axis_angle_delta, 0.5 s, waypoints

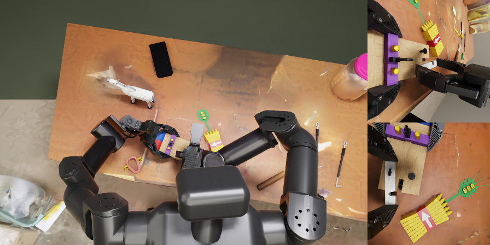R 296 3 35, 22 -5 -97, -18 -98 1, 91. L 338 77 25, -30 -81 -51, -94 35 0, 92. Camera 13 58 1315, 32 -1 -95, -1 -100 1

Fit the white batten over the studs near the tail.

right position: 0.6 0.1 0.0; rotation: 0.00 0.00 1.00 18.8; gripper: 5.0
left position: 0.0 0.0 0.0; gripper: 5.1
